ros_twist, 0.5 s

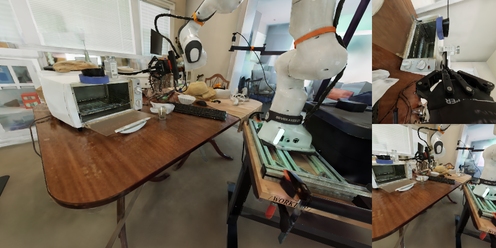R 705 -13 245, 86 43 -26, 29 1 96, 4. Camera 263 657 310, 24 -87 -43, -95 -30 7

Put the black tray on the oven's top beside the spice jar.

twist: {linear: {x: 0.010, y: 0.000, z: -0.020}, angular: {x: 0.00, y: 0.00, z: 0.00}}
gripper: {position: 0.000}
